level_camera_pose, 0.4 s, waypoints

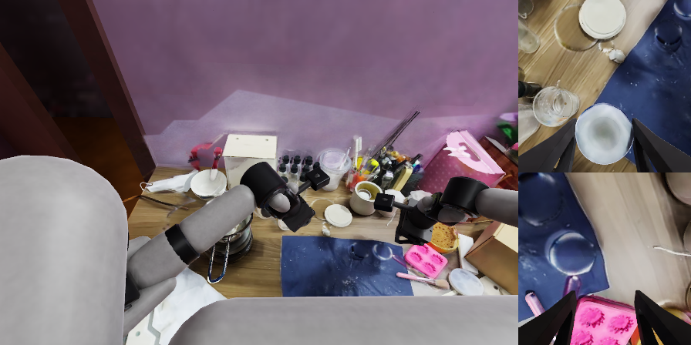R 382 614 369, -6 99 15, 49 -10 86, 47. L 102 542 378, 43 86 28, 52 1 -85, 45. Base. Camera 685, 0 71 70, 100 1 0
R595654342494599515549490586047 L526636345543586528552501415045 B500500500

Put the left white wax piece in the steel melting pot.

R603661320527596495524498597047 L489626347540589522549500413000
